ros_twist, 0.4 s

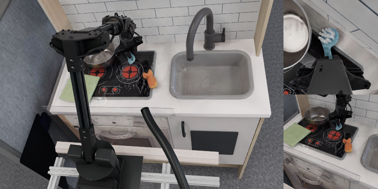R 393 1 91, 17 13 -98, 62 -78 0, 8. Camera -190 -255 764, 52 24 -82, 15 -97 -18

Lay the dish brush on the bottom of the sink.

twist: {linear: {x: 0.001, y: 0.000, z: 0.058}, angular: {x: 0.01, y: 0.04, z: 0.01}}
gripper: {position: 0.000}
